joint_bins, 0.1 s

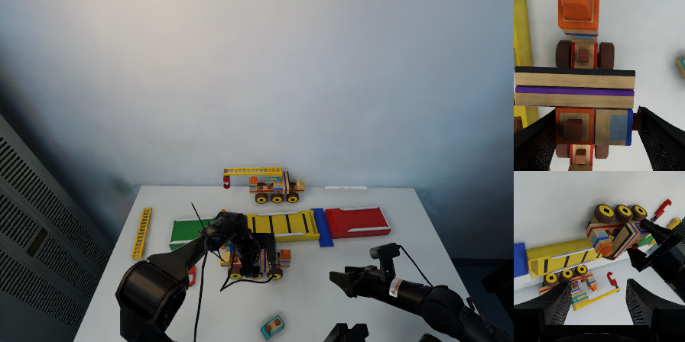R joints 36 40 -28 16 31 13, 165 -124 212, 53 60 -60, -40 80 45, 54. L joints -28 93 -59 -19 54 70, 250 99 97, 1 -25 -97, -100 -4 0, 74. Camera -112 80 872, 70 2 -72, 1 -100 -1

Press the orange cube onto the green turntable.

128 128 128 128 128 128 137 128 128 129 128 127 128 87
